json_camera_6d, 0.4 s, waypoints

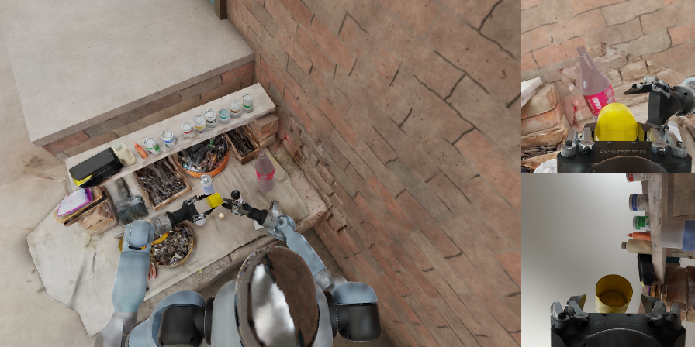R -156 115 1147, -89 -39 -24, -37 28 89, 75. L -193 113 1131, 79 -34 51, 45 89 -11, 52. Camera 1350, 1 -44 -90
{"right": {"position": [-0.156, 0.115, 1.147], "rotation": [0.274, -0.878, 0.392, -0.366, 0.282, 0.887], "gripper": 0.075}, "left": {"position": [-0.193, 0.113, 1.131], "rotation": [0.412, -0.314, -0.855, 0.447, 0.888, -0.110], "gripper": 0.052}}

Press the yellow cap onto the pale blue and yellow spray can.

{"right": {"position": [-0.106, 0.095, 1.167], "rotation": [0.342, -0.940, -0.019, 0.108, 0.019, 0.994], "gripper": 0.070}, "left": {"position": [-0.259, 0.079, 1.118], "rotation": [0.651, -0.278, -0.706, 0.349, 0.936, -0.046], "gripper": 0.012}}
